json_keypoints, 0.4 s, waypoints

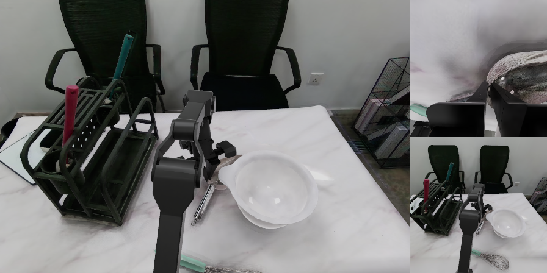R 286 281 38, -4 -31 -95, 99 -12 0, 3. Camera 36 -80 642, 40 59 -70, 84 -55 1
{"arm": {"points": [291.3, 317.5, 151.7, 274.9, 282.1, 37.6, 297.9, 279.3, 37.5]}}

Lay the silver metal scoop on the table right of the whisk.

{"arm": {"points": [274.9, 322.2, 183.8, 265.3, 287.2, 69.0, 285.3, 286.8, 69.2]}}
